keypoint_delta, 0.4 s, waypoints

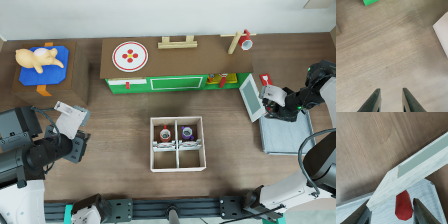R 370 680 258, -29 95 6, 39 6 92, 36. L -238 561 138, 18 87 46, 93 0 -37, 19. Camera 791, 0 94 35, 100 0 0

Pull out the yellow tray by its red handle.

R492432491483497553508484549 L500500499504500499495500502
